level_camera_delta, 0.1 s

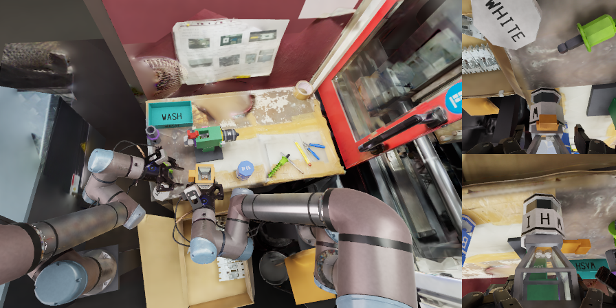R -22 853 197, -3 55 83, -100 -1 -3, 68. L -117 878 212, 76 65 1, -1 0 100, 60. Camera 982, 9 94 34, 100 -10 0

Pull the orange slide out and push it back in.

R500500500500500500459 L516518500499499500500
